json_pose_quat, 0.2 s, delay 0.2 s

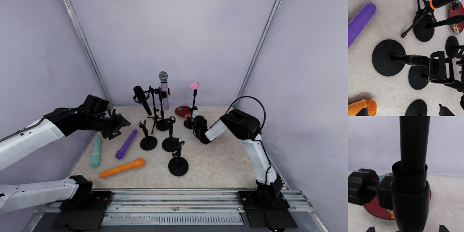R 507 -129 88, 98 14 -11, 14 -99 1, 57. L 249 254 229, 56 -34 -75, 35 -73 59, 62. Camera -167 3 662, 76 0 -65, 0 -100 0
{"right": {"position": [0.507, -0.129, 0.088], "rotation": [0.044, -0.743, -0.053, -0.665], "gripper": 0.057}, "left": {"position": [0.249, 0.254, 0.229], "rotation": [0.258, 0.898, 0.265, 0.238], "gripper": 0.062}}

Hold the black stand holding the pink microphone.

{"right": {"position": [0.508, -0.129, 0.091], "rotation": [0.042, -0.739, -0.055, -0.670], "gripper": 0.058}, "left": {"position": [0.257, 0.195, 0.276], "rotation": [0.354, 0.867, 0.279, 0.213], "gripper": 0.064}}
